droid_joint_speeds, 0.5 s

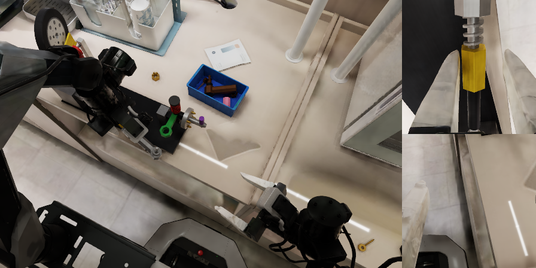R joints 33 125 -29 -66 42 -20, 276 1 108, 17 92 -37, 98 -19 -1, 79. L joints -1 120 -66 35 -2 103, 320 325 61, 5 1 -100, -97 24 -5, 35. Camera 145 13 695, 35 17 -92, 44 -90 0

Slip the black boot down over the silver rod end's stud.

[-0.71, -0.22, -0.17, 1.22, 0.32, -0.91, 0.18, 0.04, -0.10, -0.26, 0.41, -0.13, 0.09, 0.23]
